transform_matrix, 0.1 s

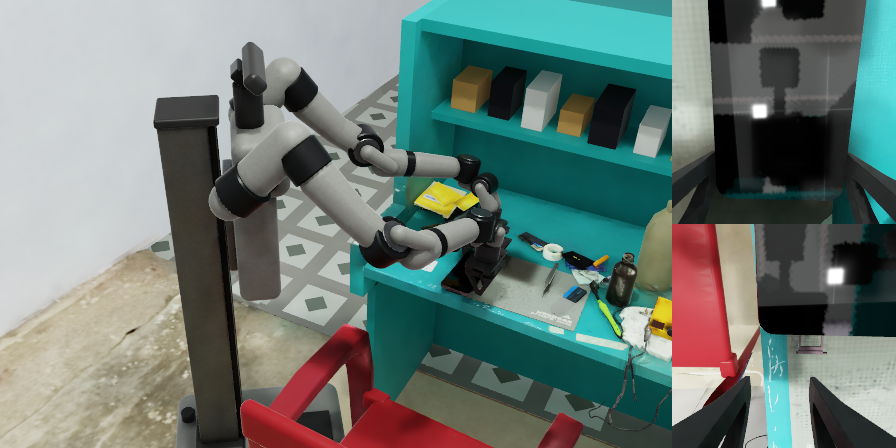R 555 -46 52, -1 0 -100, 64 77 -1, 36. L 592 101 29, -16 -20 -97, -78 62 0, 79. Base. Camera 28 -1476 1248, 10 82 -56, 99 -12 0
right matrix: -0.770 0.638 -0.010 0.555 0.638 0.770 0.000 -0.046 0.008 -0.007 -1.000 0.052; gripper: 0.036
left matrix: -0.599 -0.785 -0.161 0.592 -0.759 0.620 -0.197 0.101 0.254 0.005 -0.967 0.029; gripper: 0.079
base: 0.000 0.000 0.000

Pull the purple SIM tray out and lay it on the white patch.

right matrix: -0.770 0.638 -0.011 0.555 0.638 0.770 -0.001 -0.044 0.008 -0.008 -1.000 0.050
left matrix: -0.600 -0.783 -0.165 0.592 -0.757 0.622 -0.200 0.099 0.259 0.005 -0.966 0.029; gripper: 0.038
